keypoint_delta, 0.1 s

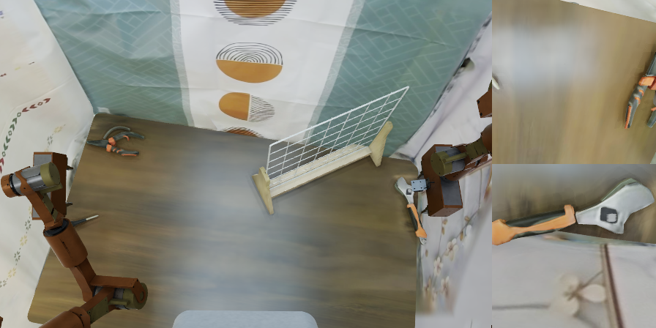R 468 1083 316, 1 100 -1, 2 1 100, 84. L -468 1075 336, -2 96 29, 0 -29 96, 84. Camera 1206, 0 94 35, 100 0 0

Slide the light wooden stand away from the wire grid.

L513496502508508472491491528
